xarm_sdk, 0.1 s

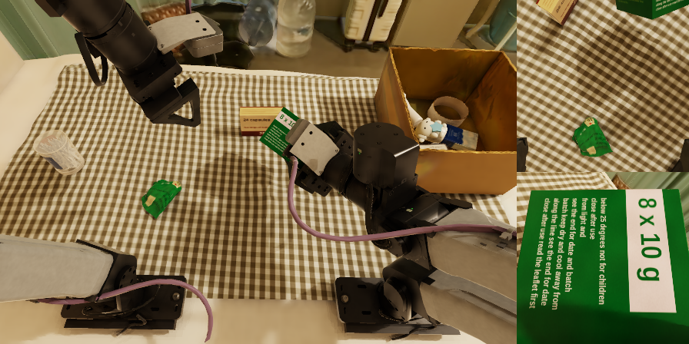R 249 -76 134, 78 50 -37, 62 -58 53, 69. L 236 120 260, 18 -28 -94, -85 -53 -1, 89. Camera -70 -3 548, 53 2 -85, 2 -100 -1
right.set_servo_cartesian([249.0, -75.7, 133.9, 124.7, -49.4, 94.7])
right.set_gripper_position(652)
left.set_servo_cartesian([236.2, 120.4, 260.4, -179.6, -19.3, -58.1])
left.set_gripper_position(844)

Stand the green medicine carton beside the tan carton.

right.set_servo_cartesian([253.0, -41.4, 172.4, 102.3, -40.4, 122.8])
right.set_gripper_position(602)
left.set_servo_cartesian([240.0, 119.0, 259.7, -177.6, -20.1, -58.3])
left.set_gripper_position(849)
